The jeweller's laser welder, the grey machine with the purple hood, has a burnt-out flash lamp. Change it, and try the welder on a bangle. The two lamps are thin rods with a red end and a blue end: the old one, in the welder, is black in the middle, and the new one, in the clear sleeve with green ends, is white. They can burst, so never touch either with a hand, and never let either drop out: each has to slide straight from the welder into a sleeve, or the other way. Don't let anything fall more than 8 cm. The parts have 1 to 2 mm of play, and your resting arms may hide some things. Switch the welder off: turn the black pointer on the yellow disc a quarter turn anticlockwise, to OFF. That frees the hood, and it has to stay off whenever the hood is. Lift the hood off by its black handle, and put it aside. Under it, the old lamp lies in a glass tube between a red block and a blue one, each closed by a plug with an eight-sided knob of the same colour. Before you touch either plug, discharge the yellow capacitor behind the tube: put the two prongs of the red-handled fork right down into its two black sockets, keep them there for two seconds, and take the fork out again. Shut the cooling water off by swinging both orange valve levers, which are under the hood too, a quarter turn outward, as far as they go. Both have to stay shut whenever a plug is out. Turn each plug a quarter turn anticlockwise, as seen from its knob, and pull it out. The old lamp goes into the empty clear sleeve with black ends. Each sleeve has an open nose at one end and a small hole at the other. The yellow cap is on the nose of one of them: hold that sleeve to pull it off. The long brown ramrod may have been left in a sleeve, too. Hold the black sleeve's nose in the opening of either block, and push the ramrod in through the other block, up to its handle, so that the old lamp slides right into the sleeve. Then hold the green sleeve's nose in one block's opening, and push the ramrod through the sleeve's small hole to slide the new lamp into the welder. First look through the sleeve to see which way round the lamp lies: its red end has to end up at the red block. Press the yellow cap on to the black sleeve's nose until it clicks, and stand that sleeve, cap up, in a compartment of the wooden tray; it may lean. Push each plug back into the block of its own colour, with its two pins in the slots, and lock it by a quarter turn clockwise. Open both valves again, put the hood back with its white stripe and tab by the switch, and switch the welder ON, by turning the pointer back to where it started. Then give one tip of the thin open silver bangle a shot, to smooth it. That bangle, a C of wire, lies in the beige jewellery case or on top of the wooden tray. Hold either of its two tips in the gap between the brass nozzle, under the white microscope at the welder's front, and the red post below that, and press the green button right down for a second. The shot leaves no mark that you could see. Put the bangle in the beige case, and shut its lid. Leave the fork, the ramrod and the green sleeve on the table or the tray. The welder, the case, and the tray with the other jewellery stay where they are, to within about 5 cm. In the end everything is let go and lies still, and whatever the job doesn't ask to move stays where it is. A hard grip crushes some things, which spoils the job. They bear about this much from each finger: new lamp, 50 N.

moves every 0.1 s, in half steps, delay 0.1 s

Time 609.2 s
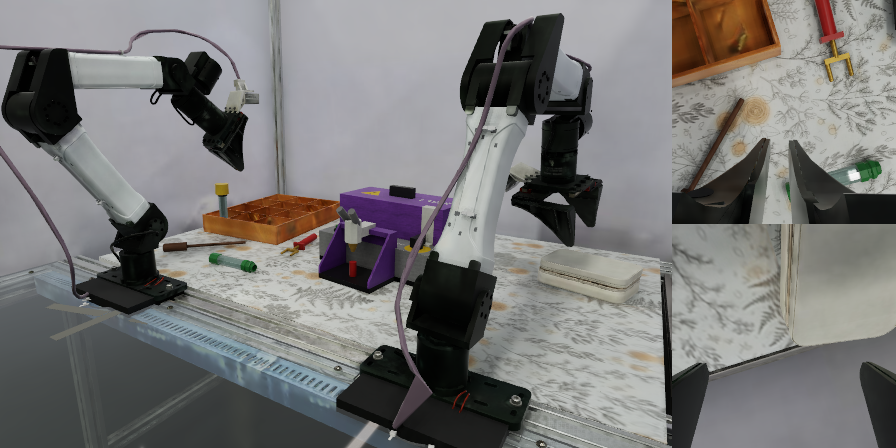C515 R607561448513598514573481566091 L446537511555566551568500426013

R506476496502500495500
R506478496502500495500
R506478496502500495500
R506478496
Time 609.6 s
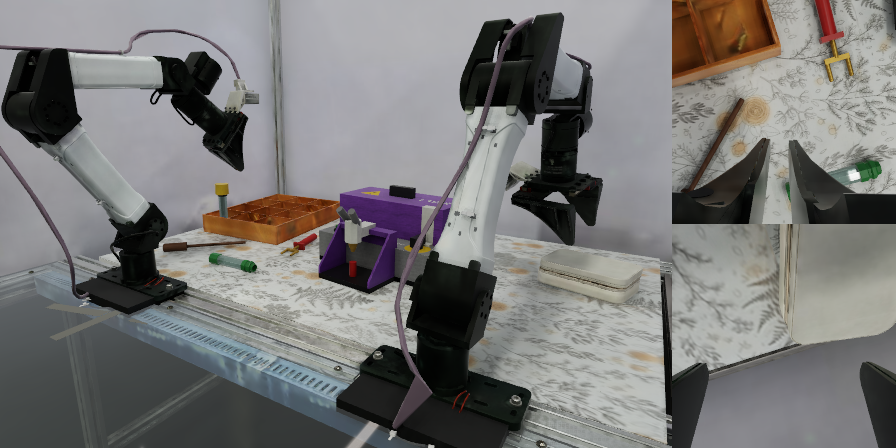C515 R607560448514598514573480566091 L446537511555566551568500426013

R506480496
R506480496
R506480496
R506480496
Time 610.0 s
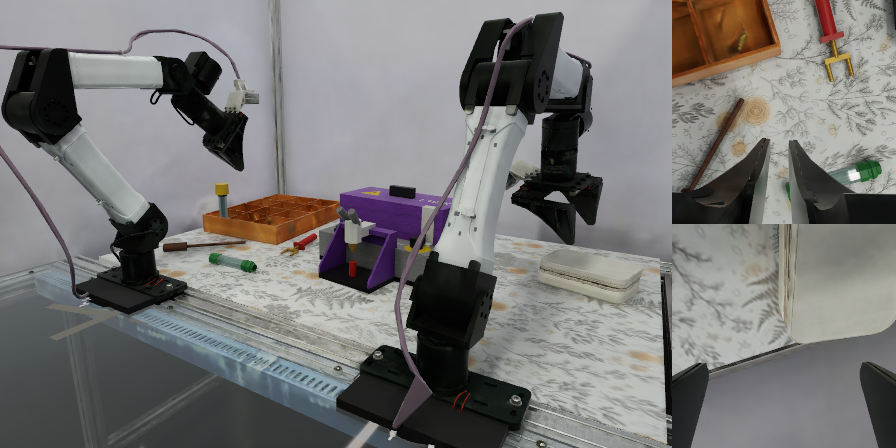C515 R607560448514598514573480566091 L446537511555566551568500426013

R506480496
R506480496
R506482496
R506486496
